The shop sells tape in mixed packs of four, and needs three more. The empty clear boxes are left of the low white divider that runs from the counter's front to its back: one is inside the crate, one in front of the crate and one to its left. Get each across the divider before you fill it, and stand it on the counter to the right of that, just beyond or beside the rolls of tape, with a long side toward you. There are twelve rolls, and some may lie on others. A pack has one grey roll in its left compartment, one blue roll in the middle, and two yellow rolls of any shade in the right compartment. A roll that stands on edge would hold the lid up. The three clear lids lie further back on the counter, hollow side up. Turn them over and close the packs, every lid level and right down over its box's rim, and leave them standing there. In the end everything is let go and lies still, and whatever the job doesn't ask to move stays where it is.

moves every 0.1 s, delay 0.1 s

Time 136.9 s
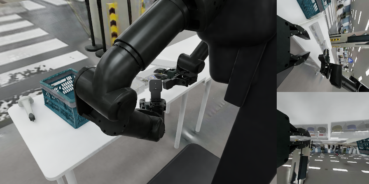C535 R525659528436524573484403518012e606577507 L513648444499539592600500501060e482562335

R508503491
R504502494e510506493
R501501497e508504495
R502501499
hold
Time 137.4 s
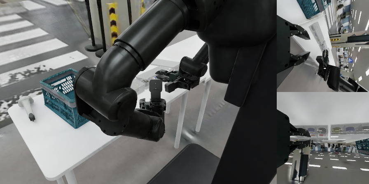C535 R527660526436523573485403517012e609579504 L513648444499539592600500501060e482562335

hold
R501499499500500501514
R501498498500500501506
R509497489
R516496481
R514489484e522502495
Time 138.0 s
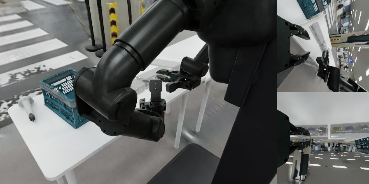C535 R530658522436521574486402516017e611579504 L513648444499539592600500501060e482562335

R506480493e523498500
R500463503493505502500
R495452506488509503500
R484459516478518508500
R478475524470525511500e503503495
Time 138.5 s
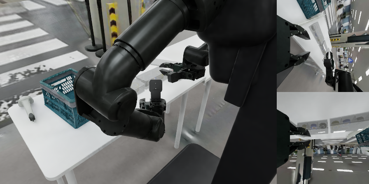C535 R531644523445535576492407537017e618577505 L513648444499539592600500501060e482562335

R475491530466529512500e494510490
R476502531464530511500
R475510535464531511494
R476515537465532511494
R477523535464532510491
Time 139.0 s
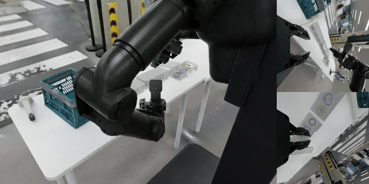C535 R518647535473575560537451578013e610579503 L513648444499539592600500501060e482562335

R476526535463532510494
R479527533468529508489e458484513
R481527530472526507493e459477517
R490524519484515504500
R497520511494506501500
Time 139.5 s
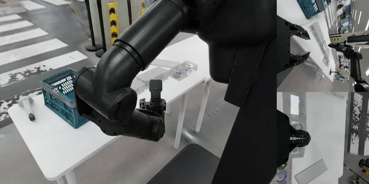C535 R509661549479595525575499566000e594576506 L513648444499539592600500501060e482562335

R504513496
R509505491
R509501489
R509501490
R506500493
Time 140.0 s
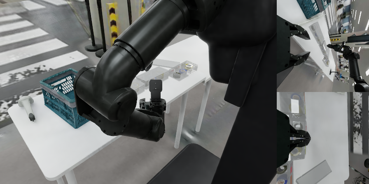C535 R511665545480595523575500566000e594576506 L513648444499539592600500501060e482562335

R505501495
R500502501
R496502505
R496500505
R497499502
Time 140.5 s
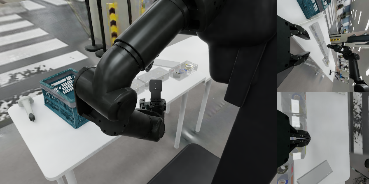C535 R511665545480595523575500566000e595577505 L513648444499539592600500501060e482562335

hold
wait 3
R500491501
R500483502
R509479514501496501514
R519481526501491502507
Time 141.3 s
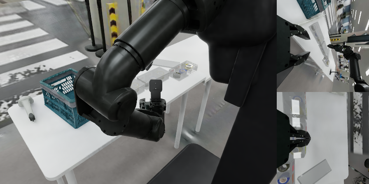C535 R512660546479595522573501568001e597574508 L513648444499539592600500501060e482562335

R534492541502487502509
R541503547503484502505
R548511550503483500511
R547513548503482500509e526468524
R546513547503483500512e520472519
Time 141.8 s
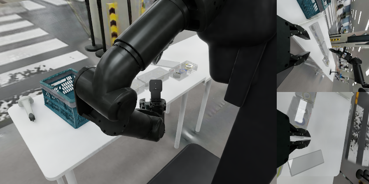C535 R530661568468593517551502586015e609564518 L513648444499539592600500501060e482562335

R547514546503484500509
R534511533502489500508
R525508522501494499505
R509503509500497500500
R504501504
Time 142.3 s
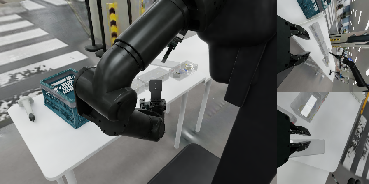C535 R545666582465593513535500594025e614558523 L513648444499539592600500501060e482562335

hold
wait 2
R500509501
R501519502
R502525500
R503525499
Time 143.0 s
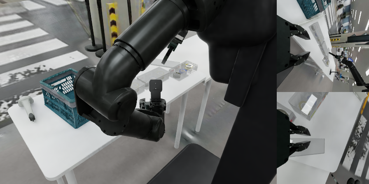C535 R544671583464592513534500594026e611559522 L513648444499539592600500501060e482562335

R502514499500500499474
R502504499500500499474
R501499500500500500482
hold
hold
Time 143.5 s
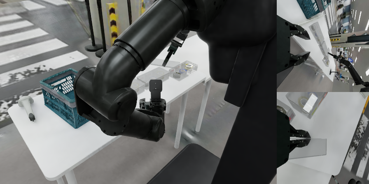C535 R545675583465593513534500594002e609561521 L513648444499539592600500501060e482562335

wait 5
R500490500
R500480500
R504459497500496500499
R508444492500492500499
R524448481501481501499
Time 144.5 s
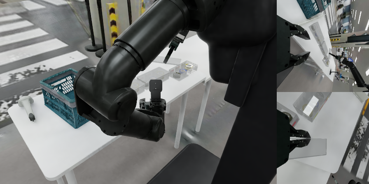C535 R548661580465593511530500595002e620554523 L513648444499539592600500501060e482562335

R537461466501470501499
R553483455501465499499
R556494451500464499499
R558502449499464498499e537470490
R559504451499464498499e529474490
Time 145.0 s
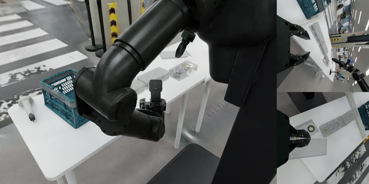C535 R570649560463592489470499595002e644538521 L513648444499539592600500501060e482562335

R552509457499467499499
R546514463500472499499
R532520476499483499499
R520523487499491499499
R509523496500496499499
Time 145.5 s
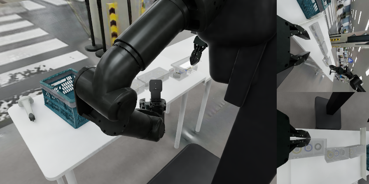C535 R588656545471593475433499574002e651534519 L513648444499539592600500501060e482562335

R504522498
R502512500500500499516
R502503500500500500516
R502500501500500500513
R502501500500500499506
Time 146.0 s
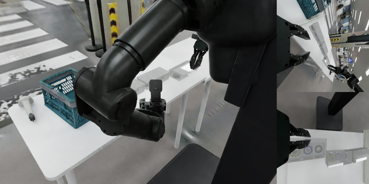C535 R588661544472593475432499573015e649538519 L513648444499539592600500501060e482562335

hold
hold
hold
hold
R500490500
R500480500500501501500
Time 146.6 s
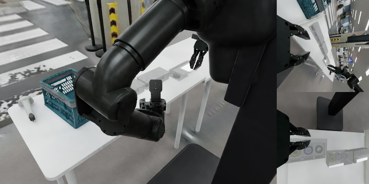C535 R589660544473593474432501573017e649537519 L513648444499539592600500501060e482562335

R499478501493509506500
R500482499487516510500
R507494500481524513500
R509503497476530515500
R513511496474532516505
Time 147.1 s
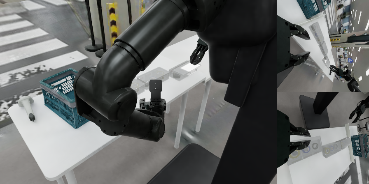C535 R586651543443574465459511591017e651540516 L513648444499539592600500501060e482562335

R514513494473532516505
R515515493473531516506
R512515491473531516500
R510513491473532517500
R509511492473531517500
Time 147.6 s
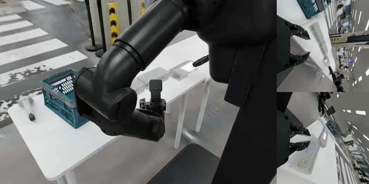C535 R589654542407533484503550586023e647561507 L513648444499539592600500501060e482562335

R508510493473532518500
R507508495473532518500
R507509493473532518505e500517479
R506507494473532519505e502510483
R503510487472530520506
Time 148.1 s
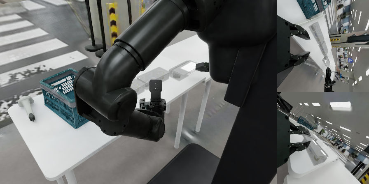C535 R593657541406503534519588544026e647573494 L513648444499539592600500501060e482562335

R503507491472531520500
R503507494475528518500
R501506496479525516500e503500495
R493508505487515510500e494504501
R481509510494505505500
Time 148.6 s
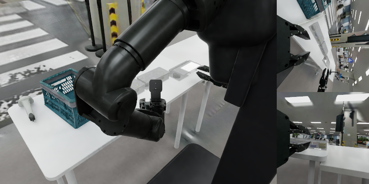C535 R593662539430500572501600501030e648576489 L513648444499539592600500501060e482562335

R483504520
R484501518
R491499512500500500470
R496499506500500500470
R499500502500500500478
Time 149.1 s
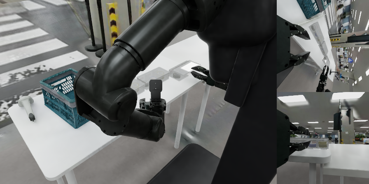C535 R587663546432500573500600500012e645578490 L513648444499539592600500501060e482562335

R499500501500500500489
R499499501500500500489
R499499501500500500489
hold
hold
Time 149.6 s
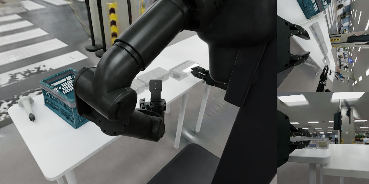C535 R587663546432500573500600500012e647573493 L513648444499539592600500501060e482562335

R500489501499500498490
R500478501499500495490
R500457501501492483490
R497441499503484472490
R499426502507477465490e529387550
R497424500508475463490e519377532
